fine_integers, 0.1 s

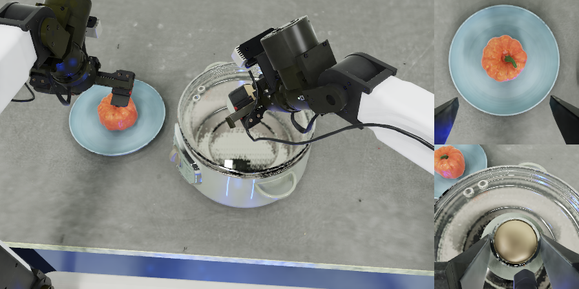R 331 -16 197, 50 41 -76, 65 -76 1, 45. L 354 253 149, 33 -4 -94, -14 -99 -1, 87. Camera -114 14 753, 53 3 -85, 6 -100 1
33083,-1567,19680,-25819,-9501,-9566,4497,35436,25290,14927,30750,-2212,5189,8741

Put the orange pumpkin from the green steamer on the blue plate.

33084,-1683,18306,-25824,-9481,-9568,2406,35434,25313,14912,30754,-2206,5180,8777
